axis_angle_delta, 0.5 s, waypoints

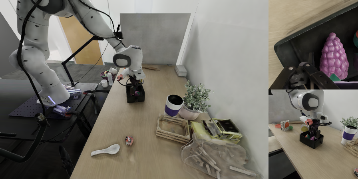R 587 61 42, -2 -2 -100, 25 97 -2, 66. Camera 624 -523 539, -5 78 -62, 100 7 0

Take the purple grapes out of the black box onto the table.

position: 0.4 0.0 -0.1; rotation: 0.37 -0.57 0.74 1.9; gripper: 2.6
